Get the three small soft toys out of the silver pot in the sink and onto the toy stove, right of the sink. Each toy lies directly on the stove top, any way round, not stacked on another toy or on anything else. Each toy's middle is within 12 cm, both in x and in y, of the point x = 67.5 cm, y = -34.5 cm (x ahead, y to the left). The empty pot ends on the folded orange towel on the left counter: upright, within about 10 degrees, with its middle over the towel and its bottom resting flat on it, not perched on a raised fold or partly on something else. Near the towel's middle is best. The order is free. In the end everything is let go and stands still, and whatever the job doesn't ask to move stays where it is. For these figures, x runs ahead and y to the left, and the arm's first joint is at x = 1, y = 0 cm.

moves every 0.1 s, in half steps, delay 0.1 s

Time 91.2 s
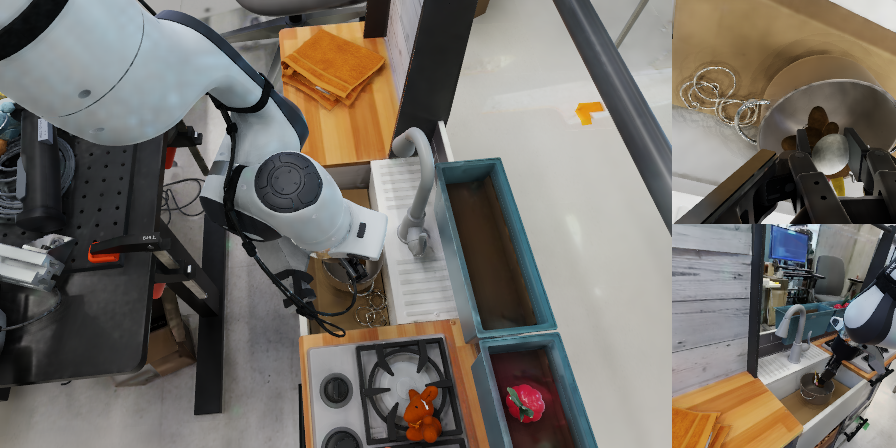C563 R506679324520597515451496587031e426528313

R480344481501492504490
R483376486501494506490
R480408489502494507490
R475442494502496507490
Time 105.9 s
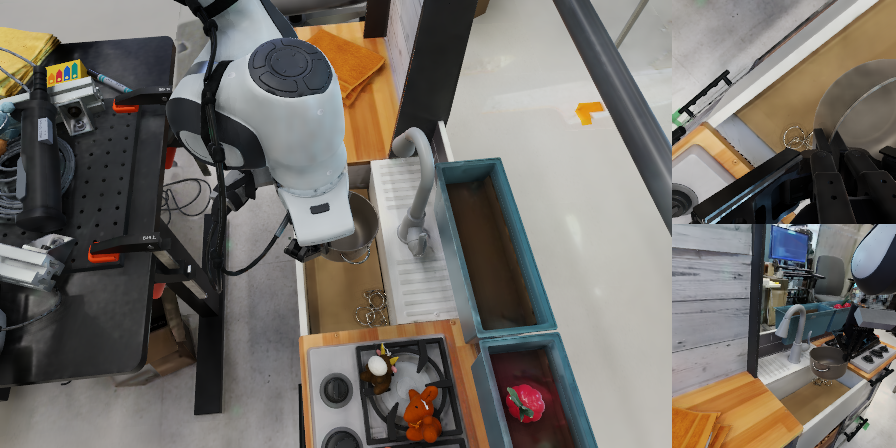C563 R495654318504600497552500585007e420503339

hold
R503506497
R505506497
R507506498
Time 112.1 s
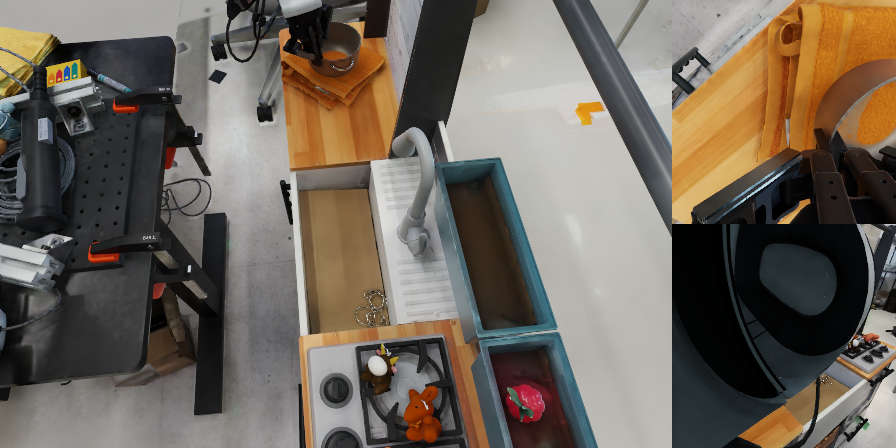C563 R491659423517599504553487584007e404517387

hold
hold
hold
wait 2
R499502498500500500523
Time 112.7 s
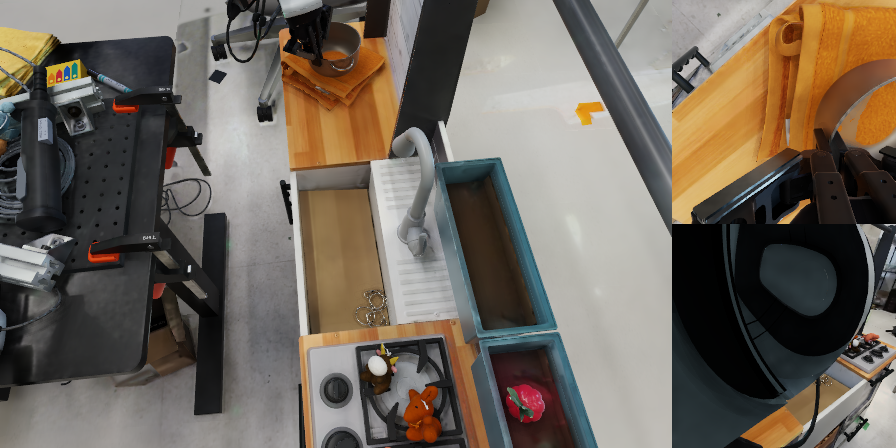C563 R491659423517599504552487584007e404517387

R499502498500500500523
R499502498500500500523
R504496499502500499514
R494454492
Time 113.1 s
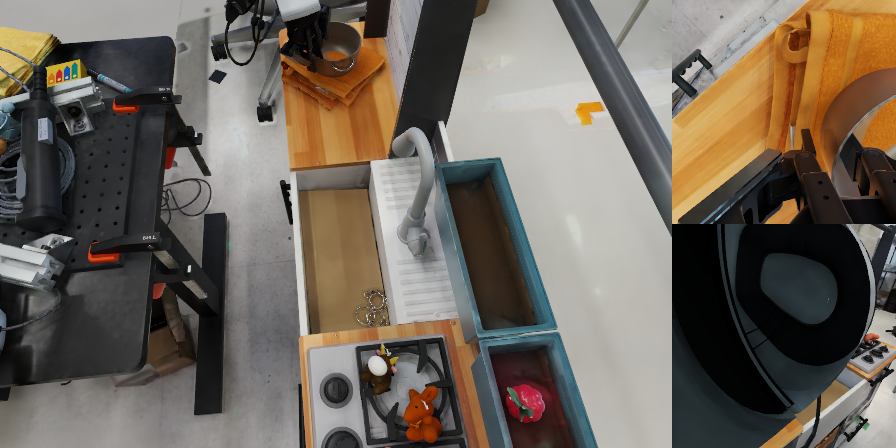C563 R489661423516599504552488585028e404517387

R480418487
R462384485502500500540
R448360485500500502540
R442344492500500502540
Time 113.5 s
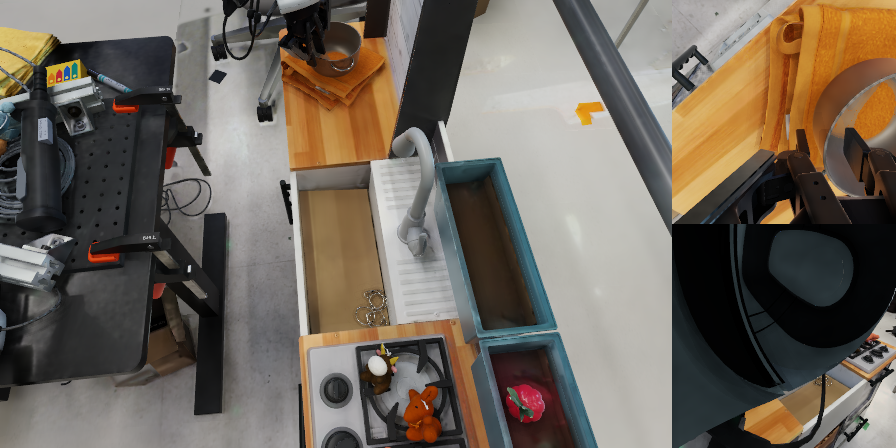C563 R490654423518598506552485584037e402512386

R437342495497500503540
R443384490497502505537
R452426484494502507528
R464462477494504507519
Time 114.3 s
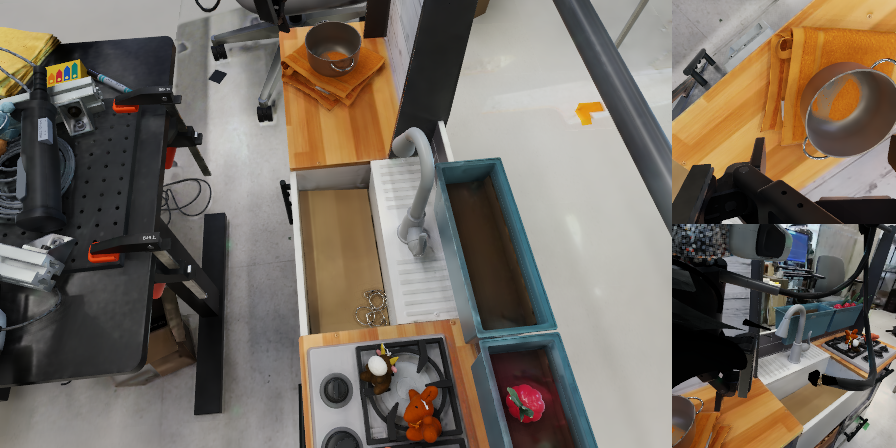C563 R483634423518598507551485585088e393495383

R489484495
R494488499
R498494500
hold
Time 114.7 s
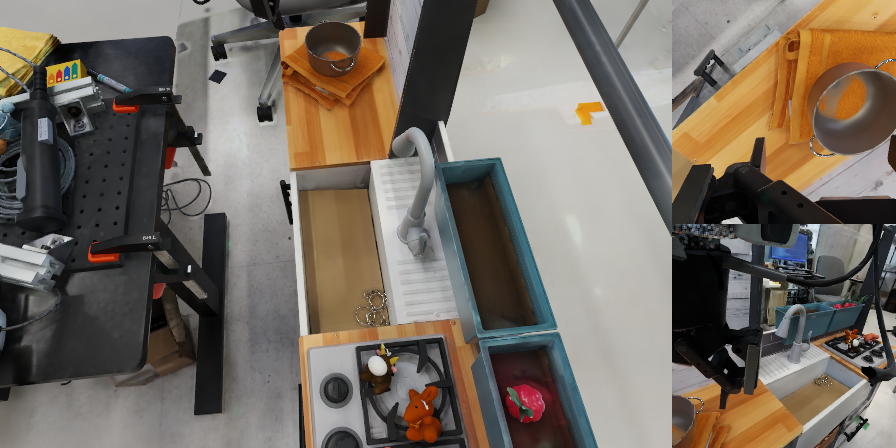C563 R481632422517598505552487584088e391493382

R502504499
R502504500
R504504501
R503504503
R503504503
R503504503
R503504503
R503504503
R503504503
R503504503
R503504503
R503504503
R503502503
R503502503
R505500503
R505500503
R503500503
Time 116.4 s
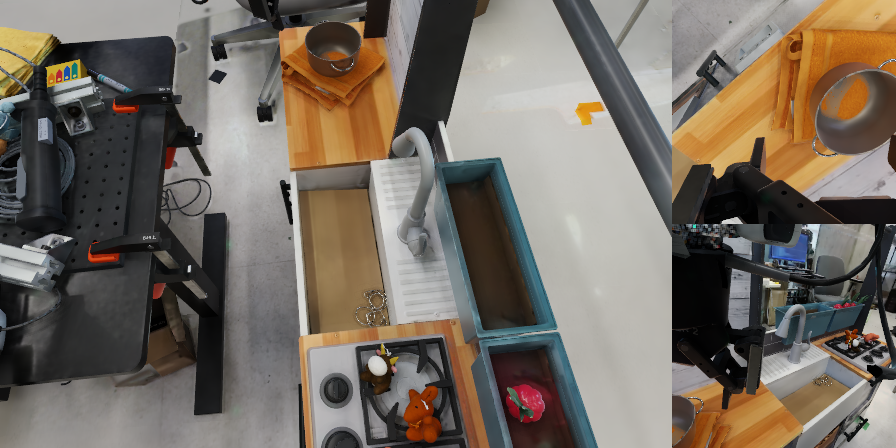C563 R481632422517599505552487584088e391493382

hold
hold
hold
hold
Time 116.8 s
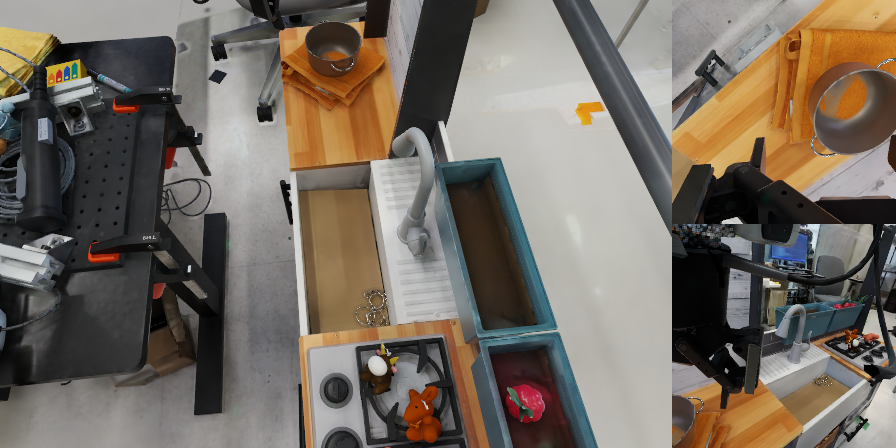C563 R481632422517598505552487584088e391493382

done
